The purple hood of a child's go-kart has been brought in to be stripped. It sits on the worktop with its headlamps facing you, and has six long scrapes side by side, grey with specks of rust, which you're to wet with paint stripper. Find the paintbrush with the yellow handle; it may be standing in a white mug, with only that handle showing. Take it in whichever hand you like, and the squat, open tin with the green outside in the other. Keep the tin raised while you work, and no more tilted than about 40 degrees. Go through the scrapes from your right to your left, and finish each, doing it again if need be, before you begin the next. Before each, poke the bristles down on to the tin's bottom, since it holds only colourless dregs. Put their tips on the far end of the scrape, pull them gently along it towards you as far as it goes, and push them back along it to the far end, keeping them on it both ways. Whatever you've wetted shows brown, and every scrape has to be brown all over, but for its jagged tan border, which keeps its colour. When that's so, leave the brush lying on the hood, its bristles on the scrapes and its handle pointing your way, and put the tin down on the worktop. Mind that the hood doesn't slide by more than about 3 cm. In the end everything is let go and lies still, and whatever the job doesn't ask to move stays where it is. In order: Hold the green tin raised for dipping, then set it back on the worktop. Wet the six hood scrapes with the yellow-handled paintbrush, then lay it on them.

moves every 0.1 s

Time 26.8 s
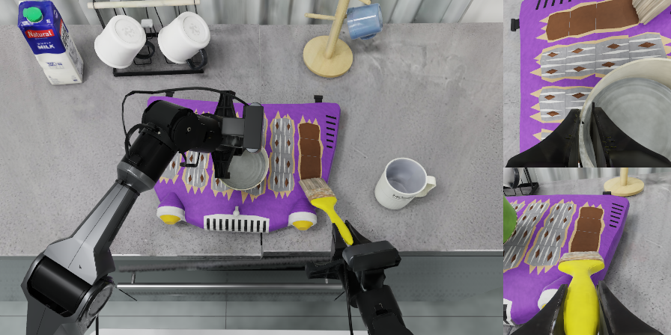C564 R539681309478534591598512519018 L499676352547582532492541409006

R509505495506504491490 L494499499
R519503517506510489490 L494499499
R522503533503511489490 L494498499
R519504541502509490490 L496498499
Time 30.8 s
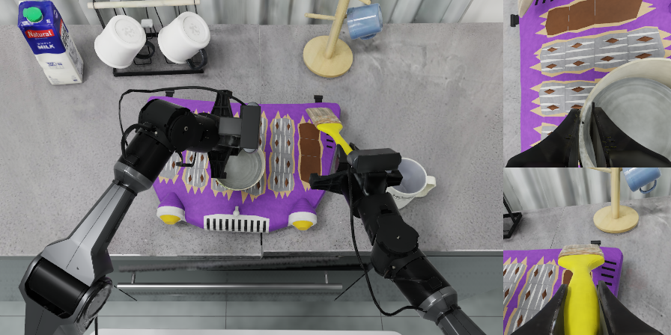C564 R542669343482535592598514514018 L498675351546583533492540409006

R480490468502490491490
R480488465502488491490
R480487465502487491490
R479484466501487490490
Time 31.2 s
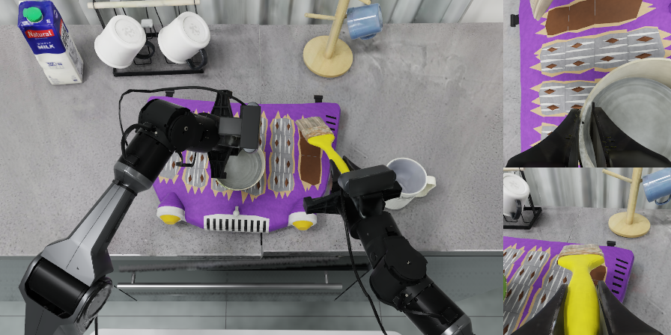C564 R537663332476534591597504524018 L498675351546583533492540409006

R477482466501486490490
R477477468502485491490
R477475468502484492490
R475474470502482491490
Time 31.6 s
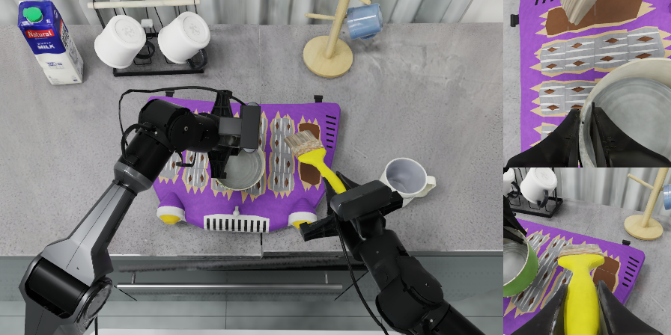C564 R532656322468538587593495536018 L498675351546583533492540409006

R472474472502481490490
R465476476502479490490
R458478479501478490490
R451481485502478491490
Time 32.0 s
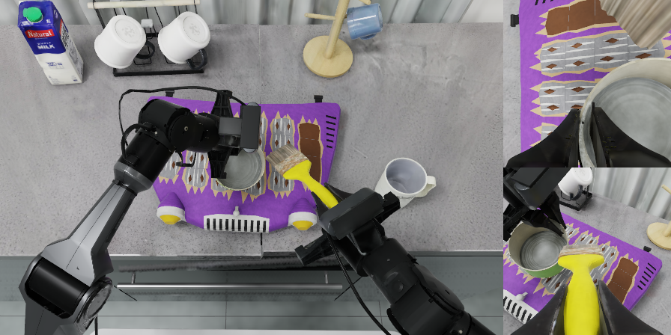C564 R525648313458544579584487553018 L498675351546583533492540409006

R445485489502478492490
R447492498503481495490
R450497504504484498490
R456508516505489501490
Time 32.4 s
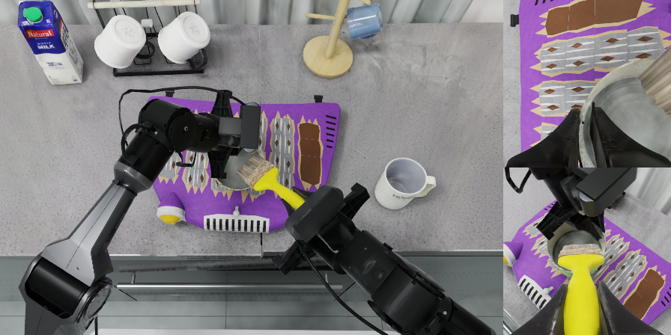C564 R514648312450551570573481566018 L498675351546583533492540409006

R460514525505492504490
R467514527505494506490
R471521526505495506490
R473525526505495506490
